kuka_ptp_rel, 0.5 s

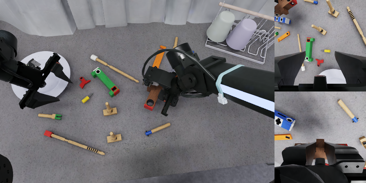R joints 11 108 62 -26 -10 -36, 371 -154 126, 23 23 -94, -75 67 -2, 18. L joints 0 137 127 -84 32 -27, 443 145 194, -12 -51 -85, -47 78 -41, 65. Camera 157 6 756, 36 -11 -92, -29 -96 1

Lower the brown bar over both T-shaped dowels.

R: PTP_REL {A1 8.10, A2 3.71, A3 9.18, A4 -7.18, A5 -1.41, A6 -5.90}
R: GRIP(0.0)
L: GRIP(66.2)
